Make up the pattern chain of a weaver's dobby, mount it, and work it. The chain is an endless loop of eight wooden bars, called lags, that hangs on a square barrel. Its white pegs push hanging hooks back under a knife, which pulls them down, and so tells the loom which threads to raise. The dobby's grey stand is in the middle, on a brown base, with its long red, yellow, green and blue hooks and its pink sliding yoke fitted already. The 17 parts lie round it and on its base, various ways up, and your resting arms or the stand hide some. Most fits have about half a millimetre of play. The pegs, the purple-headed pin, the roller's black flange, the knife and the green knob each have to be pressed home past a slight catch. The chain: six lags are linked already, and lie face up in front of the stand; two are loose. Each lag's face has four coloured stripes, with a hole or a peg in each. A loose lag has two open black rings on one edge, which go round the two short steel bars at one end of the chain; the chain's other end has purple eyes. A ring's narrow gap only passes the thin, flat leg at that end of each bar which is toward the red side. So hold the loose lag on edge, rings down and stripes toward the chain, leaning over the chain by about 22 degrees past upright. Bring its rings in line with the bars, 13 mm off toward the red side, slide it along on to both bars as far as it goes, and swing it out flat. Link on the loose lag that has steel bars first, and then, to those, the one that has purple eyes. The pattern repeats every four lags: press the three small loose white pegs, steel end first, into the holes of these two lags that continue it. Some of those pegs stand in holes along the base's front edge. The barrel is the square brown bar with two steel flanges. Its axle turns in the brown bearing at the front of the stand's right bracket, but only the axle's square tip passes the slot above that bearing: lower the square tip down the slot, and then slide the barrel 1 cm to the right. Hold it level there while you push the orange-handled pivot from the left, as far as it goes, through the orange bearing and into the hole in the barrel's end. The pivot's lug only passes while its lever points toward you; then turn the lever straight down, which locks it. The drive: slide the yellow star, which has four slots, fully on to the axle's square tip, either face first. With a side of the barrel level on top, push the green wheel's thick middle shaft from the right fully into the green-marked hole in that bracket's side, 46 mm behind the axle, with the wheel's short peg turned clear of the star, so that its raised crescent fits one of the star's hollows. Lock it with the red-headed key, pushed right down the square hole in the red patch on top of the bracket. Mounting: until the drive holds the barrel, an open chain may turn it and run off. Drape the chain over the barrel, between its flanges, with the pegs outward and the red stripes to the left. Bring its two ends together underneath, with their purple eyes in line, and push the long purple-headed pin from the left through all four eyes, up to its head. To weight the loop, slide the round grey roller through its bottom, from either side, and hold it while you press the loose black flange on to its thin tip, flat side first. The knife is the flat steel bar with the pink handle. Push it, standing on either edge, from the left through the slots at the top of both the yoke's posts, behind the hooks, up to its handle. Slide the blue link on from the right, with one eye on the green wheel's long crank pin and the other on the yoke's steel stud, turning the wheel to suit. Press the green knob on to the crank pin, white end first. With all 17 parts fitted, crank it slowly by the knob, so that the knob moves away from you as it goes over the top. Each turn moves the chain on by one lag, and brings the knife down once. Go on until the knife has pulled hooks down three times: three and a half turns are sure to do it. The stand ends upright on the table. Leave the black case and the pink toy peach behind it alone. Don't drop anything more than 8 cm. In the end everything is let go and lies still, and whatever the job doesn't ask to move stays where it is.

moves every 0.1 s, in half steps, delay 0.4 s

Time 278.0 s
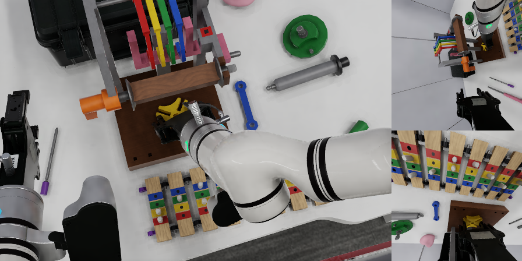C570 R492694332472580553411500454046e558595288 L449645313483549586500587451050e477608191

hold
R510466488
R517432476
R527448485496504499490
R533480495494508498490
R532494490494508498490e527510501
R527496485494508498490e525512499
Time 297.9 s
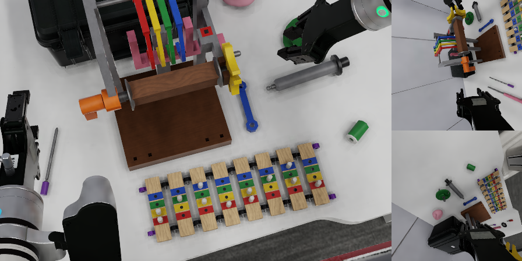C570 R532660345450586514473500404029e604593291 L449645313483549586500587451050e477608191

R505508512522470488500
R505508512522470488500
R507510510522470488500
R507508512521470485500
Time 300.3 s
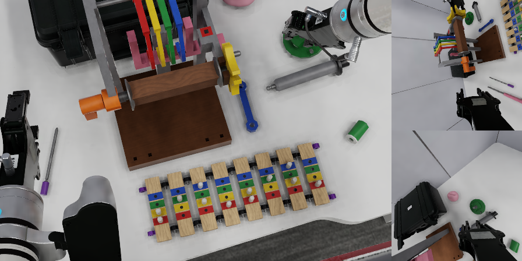C570 R539673356475590535594532485029e602587297 L449645313483549586500587451050e477608191

R506506514512470479500
R504506514514470481500e489502503
R503508511512468480500e489504501
R504512507510470480500
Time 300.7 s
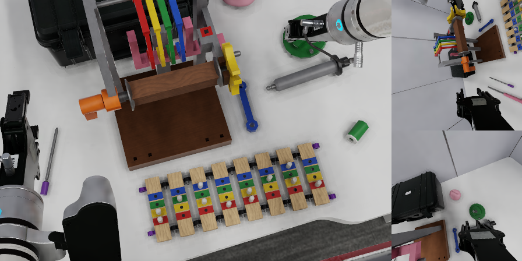C570 R540675357480590538598518510029e601586299 L449645313483549586500587451050e477608191

R506510510510472480500
R500504508508480488500
R500502508506482487500
R502504509506480485500
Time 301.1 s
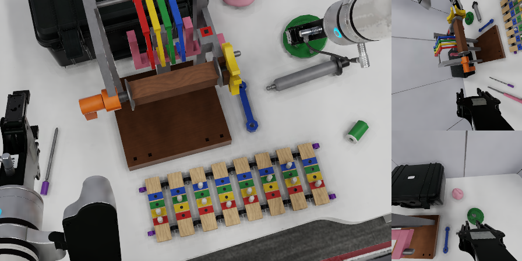C570 R542677359484590541594502533029e598585300 L449645313483549586500587451050e477608191

R500504508506480485500
R502504507504482487500
R500502508503484488500
R500502508505486489500
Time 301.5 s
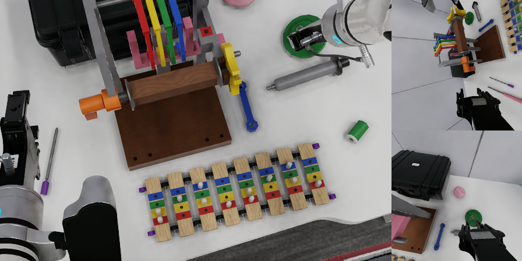C570 R543679361487589543587489547029e596585301 L449645313483549586500587451050e477608191

R498504506505486491500
R499502504504490493500
R501500504502490492500
R501502504503488490500
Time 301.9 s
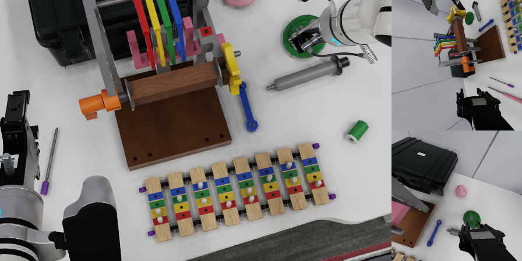C570 R543680362490589545579480557029e594584302 L449645313483549586500587451050e477608191

R500502506505488491500
R500502506505486491500
R500502506502488492500
R500502506503488490500
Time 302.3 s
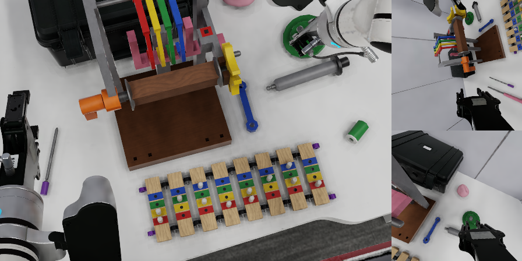C570 R544681362492589546573474563029e593583303 L449645313483549586500587451050e477608191

R501504504505488491500
R499504504505486491500
R501502504502488492500
R499500504501496496500
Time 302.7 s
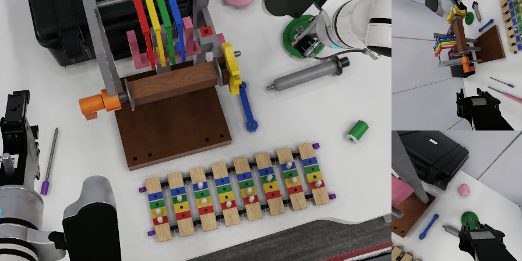C570 R544681363493588547565468569029e592583303 L449645313483549586500587451050e477608191

R497498503
hold
hold
hold
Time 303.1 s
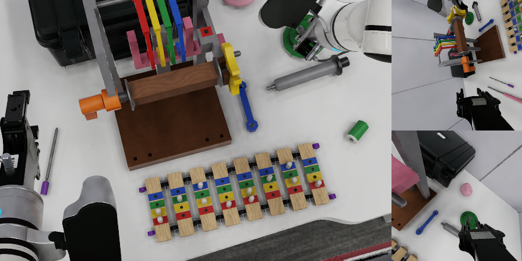C570 R544682364494587548557463573029e590583304 L449645313483549586500587451050e477608191

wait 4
R500506506
R499514510
R497518512
R495516509
R496514507
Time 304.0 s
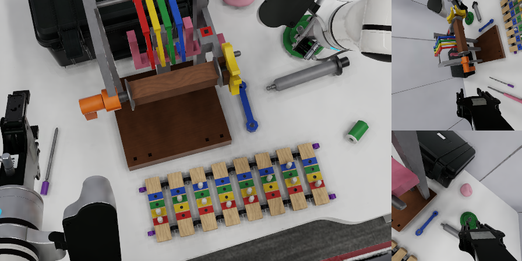C570 R544682364495587548557463573029e590583304 L449645313483549586500587451050e477608191

R496512507
R496512505
R497508503
R498508501
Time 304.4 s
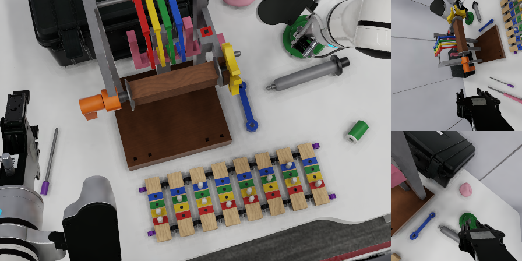C570 R544685367495587549558463573029e587584303 L449645313483549586500587451050e477608191

R497508503
R498510501
R496508501
R498508501
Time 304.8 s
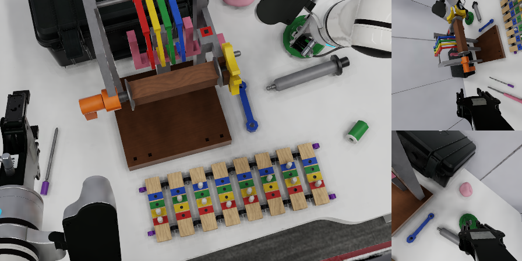C570 R544687368495587549558463573029e585585303 L449645313483549586500587451050e477608191

R497506503
R498506501
R496506501
R498506499
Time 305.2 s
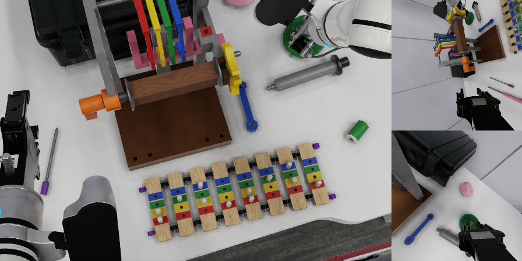C570 R544689369495587549558463573029e584586302 L449645313483549586500587451050e477608191

R498504499500498500487
R498506501500498500487
R499508502500500500491
R498506499
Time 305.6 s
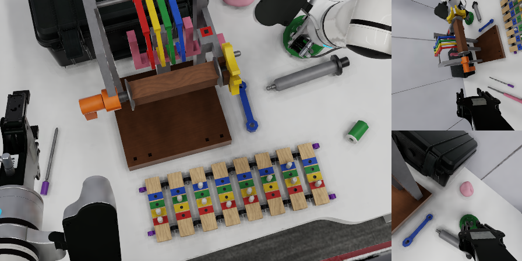C570 R544690369495587549558463573029e582587302 L449645313483549586500587451050e477608191

R496506499
R498506501
R498504499
hold
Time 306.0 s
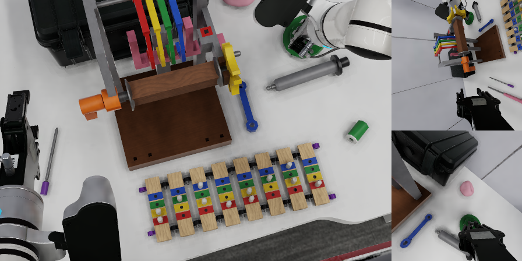C570 R544691370495587549557463573016e581587301 L449645313483549586500587451050e477608191

R498502501
R498504501
R498502501500500500484
R496500499499498502484
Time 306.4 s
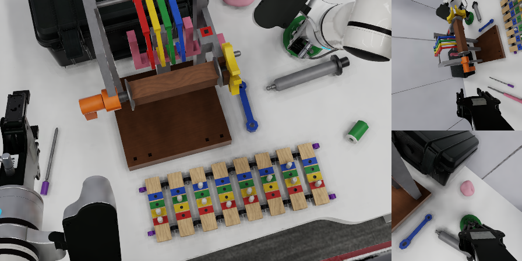C570 R544692370495587549557463573016e580588301 L449645313483549586500587451050e477608191

R498500499499498502490
R500500500500500500490
R502500501500500500490
hold
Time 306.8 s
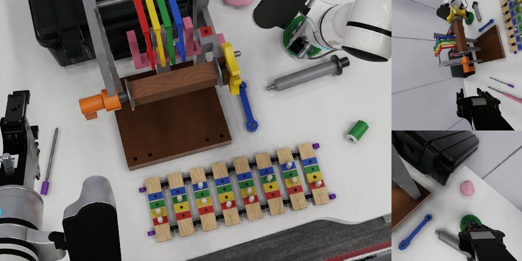C570 R544692370495587549557463573011e580588301 L449645313483549586500587451050e477608191

hold
hold
hold
hold
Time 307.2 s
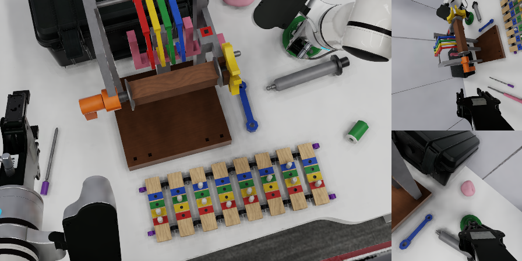C570 R544692370494587549557463573011e580588301 L449645313483549586500587451050e477608191

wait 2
Re505524481
Re505546462
R507508491e493554450
R504512487e480550447
R499510487e467544449
R496510486e454534450
R497510489
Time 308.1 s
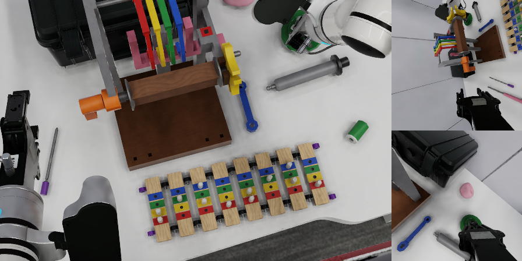C570 R543691371494587549556462574011e580593296 L449645313483549586500587451050e477608191

R493508488
R495502495
hold
hold
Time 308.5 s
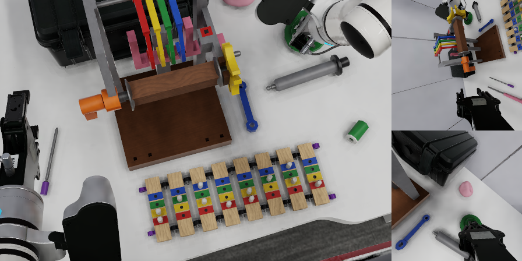C570 R545692371494587549557462573011e575601288 L449645313483549586500587451050e477608191

hold
hold
hold
hold
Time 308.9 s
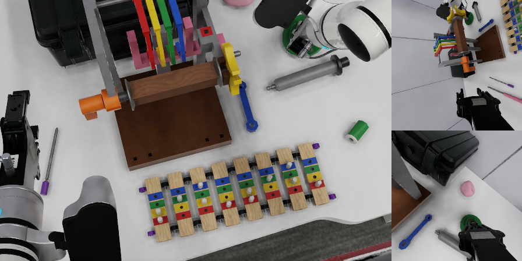C570 R544692370494587549557463573011e574602286 L449645313483549586500587451050e477608191

hold
R501488498 L502498499498504499470
R501476496 L507498498498508499470
R501472496 L507496496499510498481
R502474494 L507496496497510497500
R502474494e528500504 L507496496498510499500
R502476494e531496509 L507496498498508499500
R507478491499498504490 L507496496498510499500
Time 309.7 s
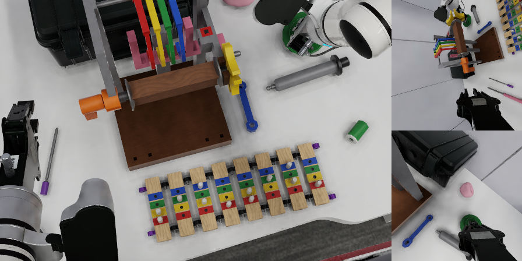C570 R544689369494587549557463573011e575602285 L450645312487550586498586450023e474608190

R502478486498498508490 L509494496499512498500
R500482479497496510490 L508496494497512497500
R498482479497494510490e543502494 L507494496496512499500
R500482477497496510490e546498498 L509494496498512499500
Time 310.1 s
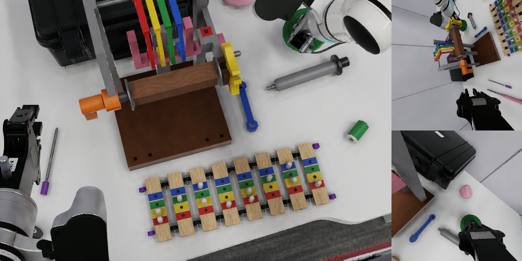C570 R543684368493587548557464574011e579603285 L451645311493551586496586448021e467608189

R503480482498496508490 L510494494499512498500e443484494
R505488489 L505496497499508498500e457486496
R502490486498496506490 L507496498498510499500
R497486481497494510490 L511496497498512499500
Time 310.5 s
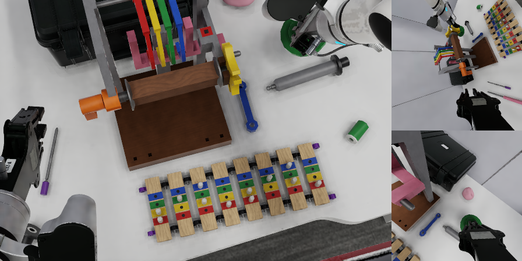C570 R541680364485587547556469576011e586604283 L453644310501553585493584447021e458606188

R498484477497494512490e541496495 L510496494498512499500
R498484477497496512490e543494495 L510496494499512498500
R500484479497494512490 L507496496496512499500
R499484481497494510490 L505496495496512499500
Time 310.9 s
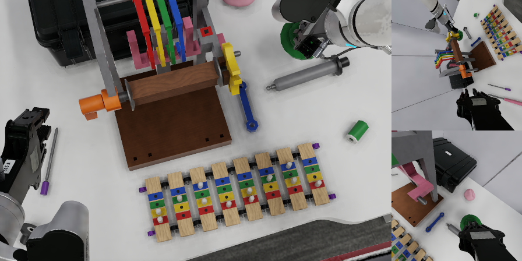C570 R541677360479587545555472579011e591604282 L455643310508554584491584447021e449604187

R499486481497496510490 L507496496498512499500
R498484479497496510490 L508496494499512498500
R498484477497494512490 L512496495497514497500
R496482478497494512490 L510496494496514499500
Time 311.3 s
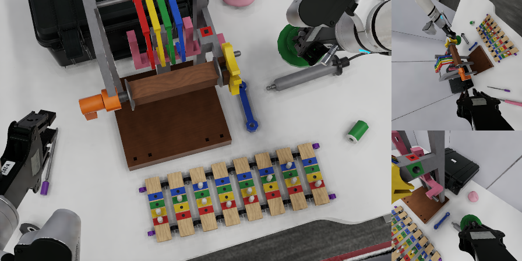C570 R540673356470586542554479582011e598603280 L457642308515556582487583446021e441600188

R498482479497496512490 L509496496498512499500
R497484481499496510490 L509498496499510498500
R500486479497494510490 L514498496499512498500
R498484479497494510490 L518498497498514499500
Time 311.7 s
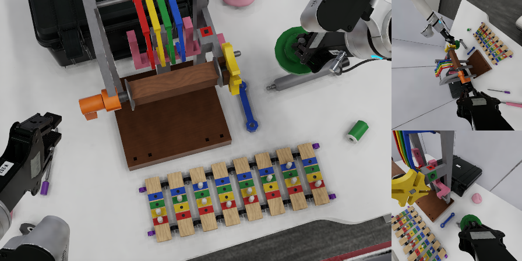C570 R538670351462584538552485584011e603603278 L459642307523557579483582446021e432595189

R495482480497494512490 L518498497498512499500
R496482478497494512490 L518496497501512498500
R496482478497496512490 L520498495501514498500
R497484481499496510490 L518498497499512498500
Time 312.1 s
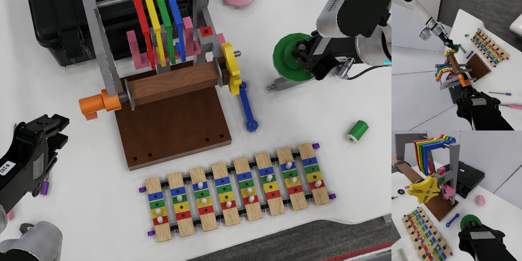C570 R537667346455582535549490587011e607603275 L462641306531558576479582446021e426590191

R497484481497496510490 L521498500500510500500
R497484481497496512490 L525500501502512501500
R496482478497494512490 L532500499502512501500
R496482478497494512490 L529500500502512499500
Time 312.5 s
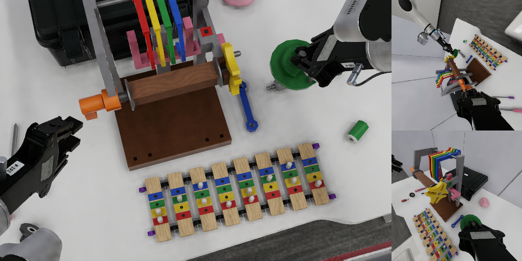C570 R536663342447579532546495589011e610602272 L465640305538557572475582448021e422587194

R496482478497494512490 L532498499504514501500
R496484478497496510490 L527500499502510501500
R497486481497496510490 L529500500502510501500
R495486480497494510490 L533500501504510501500
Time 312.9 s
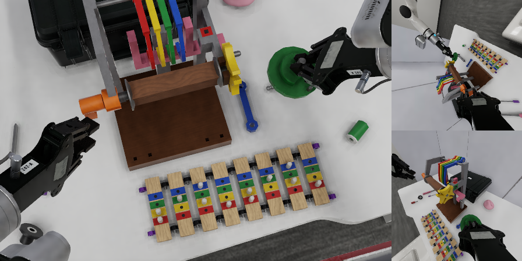C570 R535660337440575528542500591011e613602270 L471640305544557570470582452021e420586197

R497486482497496510490 L531502500504510499500
R497486482497496510490 L531502500504510501500
R497486481497496510490 L531500502502508499500
R497486481495496509490 L532500503504510501500
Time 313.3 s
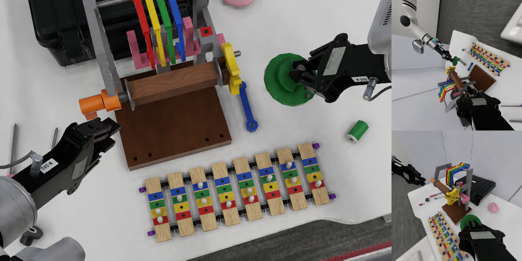C570 R533657333434571524538505592011e615602267 L476640305549556567466583456021e419586200

R497486481496496507490 L533502501504510501500e511518511
R499490489498498506490 L523502500502508501500e510514507
R499490487498496506490 L521500500502508501500
R496488484498496508490 L524500503504508501500
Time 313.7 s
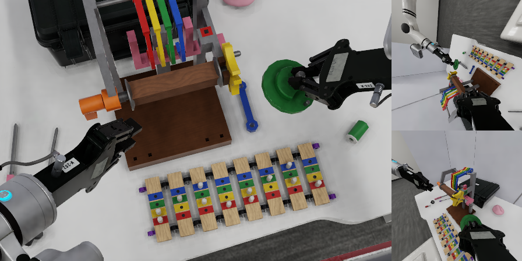C570 R532654329428567520535509593011e616601265 L483640305553554565463584460021e420588202

R495486482497496510490 L533502501504510499500
R497486482497496510490 L531502500504510499500
R497486482497496510490 L531500502502508499500
R495486480497496510490 L532500503504508501500
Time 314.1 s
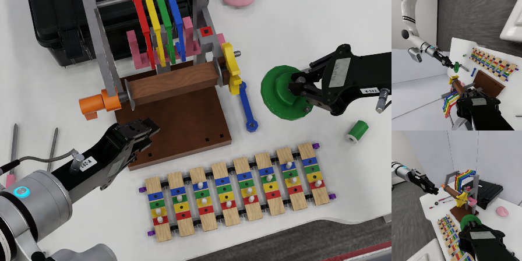C570 R532652326425564517531512594011e617601264 L487641305557553563460585465021e421590204

R495486480495496509490 L533500501504510501500
R496490486496498507490 L523500500502508501500
R496490491498498506490 L523502500502508501500
R497490489498496506490 L527502499504508501500
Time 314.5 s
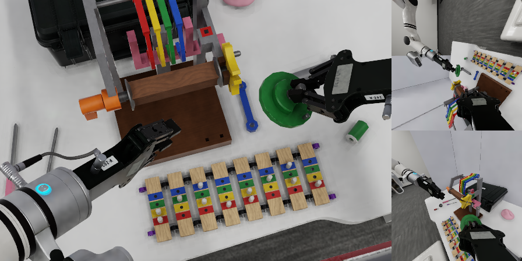C570 R531649322421559514527514595011e618601262 L494641306561552561458585470021e422592207

R497488487498496508490 L534502499504510501500
R497490487498498508490 L531502500504510501500
R497490489498498508490 L529502502502510501500
R497490489498498506490 L527502501502508501500
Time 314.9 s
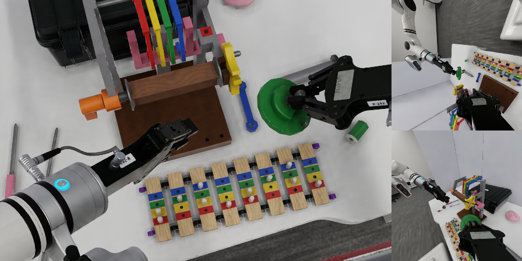C570 R530647319418556511524517595011e618601261 L498641306564551558455586474021e422593210

R496492491498498506490 L525500501502508501500e512512510
R496492491498498506490 L521502498502506501500
R498492493 L516500500502504499500
R499494498 L516500500502504501500
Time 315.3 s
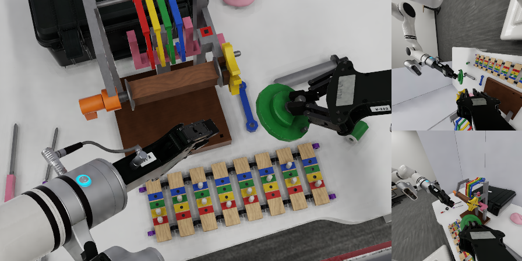C570 R529645317415552508521519596011e618602260 L504641306567550555453586479021e423595213

L516500502502504501500
L516500500504506501500
L515502500
L512500501501504498500
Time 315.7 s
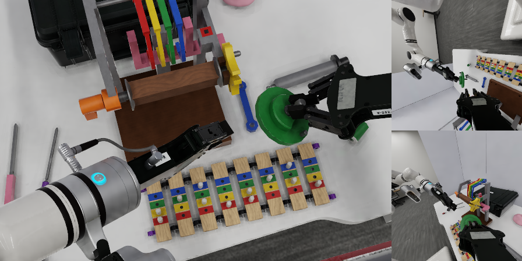C570 R529644315414550507520520596011e618602259 L508642306569549553452586483021e425597215

L510500501
L510500501500502500500
L510500501
L510498501502504501500
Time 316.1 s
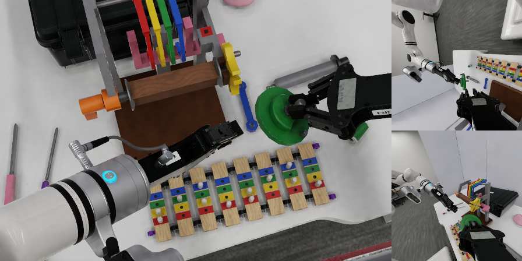C570 R529644315414550507520520596011e618602259 L511642306570549552451586486021e426598217

L511498499
L509500498
L509502498500502500500
L509500498
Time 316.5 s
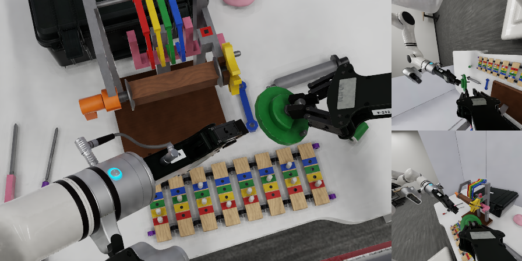C570 R529644315414550507520521596011e618602259 L512642306571549551451586487021e426598218

L508500500502504501500
L509502498
L509502498
L508500500500502500500
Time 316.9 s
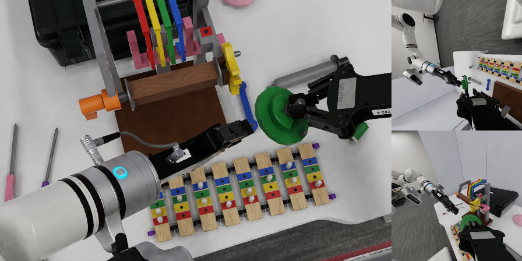C570 R529643315414550507520521596011e618602259 L514642306572548550451586488021e427598219

L506500500
L506500500
L504500499
hold
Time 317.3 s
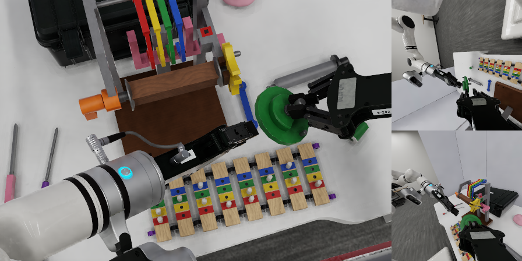C570 R529643315414550507520521596011e618602259 L515642306572548549450586489021e427598220

hold
hold
L508504502501502498500
L511508505
